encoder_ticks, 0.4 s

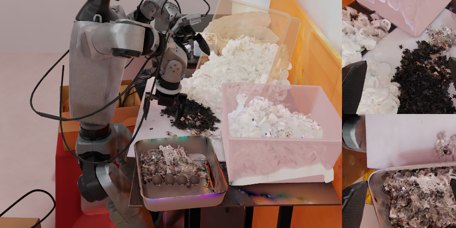R joints -111 -85 112 -43 58 46 45, 153 -154 105, -20 16 -97, 98 -1 -21, 70. L joints -17 62 21 -42 -64 72 -29, 258 119 170, 52 -67 -53, -78 -62 2, 70. Camera 189 -1215 698, -1 88 -48, 100 1 0
780,1079,3320,1560,2708,2573,2565,70,1856,2758,2290,1571,1316,2864,1718,70

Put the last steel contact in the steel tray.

done
